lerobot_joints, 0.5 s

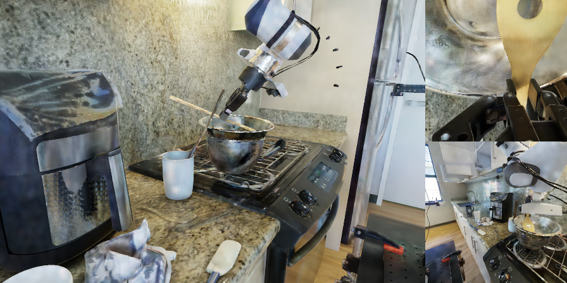R joints -20 7 -1 -123 50 140 -94, 616 -144 228, 48 35 -81, -58 81 1, 21. Camera 209 551 355, 52 -81 -25, -84 -55 2
{"j1.pos": -19.9, "j2.pos": 7.1, "j3.pos": -0.9, "j4.pos": -122.7, "j5.pos": 50.3, "j6.pos": 139.7, "j7.pos": -94.4, "grip.pos": 24}

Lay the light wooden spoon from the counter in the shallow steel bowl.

{"j1.pos": -19.9, "j2.pos": 9.8, "j3.pos": 0.1, "j4.pos": -121.4, "j5.pos": 54.4, "j6.pos": 142.7, "j7.pos": -99.6, "grip.pos": 0}
